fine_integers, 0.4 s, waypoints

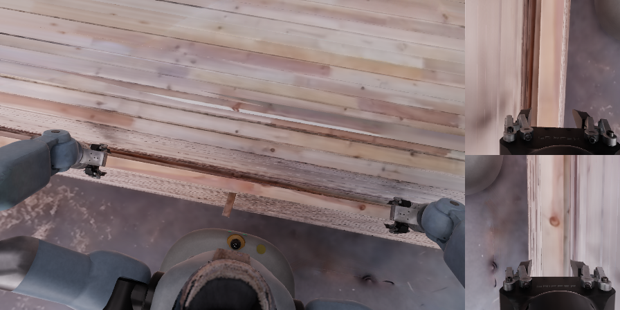R 311 -457 574, 13 1 -99, 99 0 13, 62. L 303 459 574, 14 -1 -99, -99 -1 -14, 63. Camera 140 8 1628, 25 5 -97, 19 -98 0
31085,-45704,57368,21533,21616,1466,6150,30322,45862,57372,-21692,21426,-1582,6345

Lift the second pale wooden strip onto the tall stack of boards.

31410,-45900,55429,21711,21816,985,6212,30521,46032,55423,-21920,21666,-1022,6446
